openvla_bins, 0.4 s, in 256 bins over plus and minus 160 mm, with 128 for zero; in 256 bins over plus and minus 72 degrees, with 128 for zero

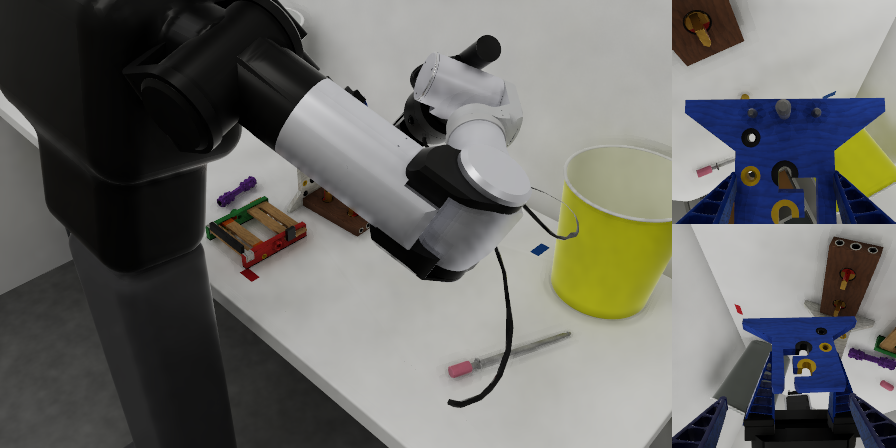R 97 -146 1136, -20 12 97, -65 72 -22, 80. L 50 -136 1225, 67 70 24, 67 -71 20, 66. Camera 822, -1 -78 -62

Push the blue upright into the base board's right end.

114 130 148 128 128 128 198 134 132 134 127 127 127 127
